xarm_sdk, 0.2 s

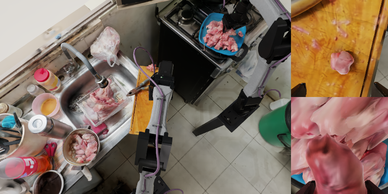R 327 -510 280, 1 0 -100, -42 -91 0, 40. L 297 -29 225, 13 -9 -99, -63 -78 -1, 53. Camera 114 193 1064, 25 -19 -95, -63 -77 -1
right.set_servo_cartesian([326.7, -510.2, 279.9, 180.0, -0.6, -25.1])
right.set_gripper_position(378)
left.set_servo_cartesian([296.8, -29.3, 225.4, -179.6, -9.1, -38.9])
left.set_gripper_position(499)

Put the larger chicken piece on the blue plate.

right.set_servo_cartesian([330.2, -515.2, 263.2, 179.8, 0.4, -25.2])
right.set_gripper_position(0)
left.set_servo_cartesian([293.5, -29.9, 227.2, -179.9, -8.5, -40.1])
left.set_gripper_position(506)
